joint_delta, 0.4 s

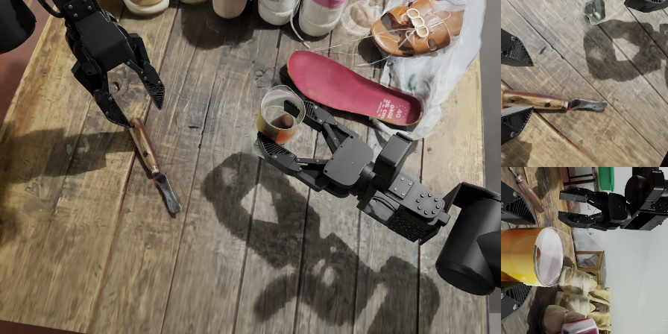R joints 99 -120 -55 -111 -62 -31 -4, 445 -24 114, 48 86 -16, 88 -48 0, 65. L joints -65 49 -65 -83 8 -18 -93, 430 188 84, -29 -37 -89, -69 72 -8, 51. Camera 153 28 710, 33 -4 -94, 15 -98 9

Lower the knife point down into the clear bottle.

R500500500500500500500495 L454466413585477402488501
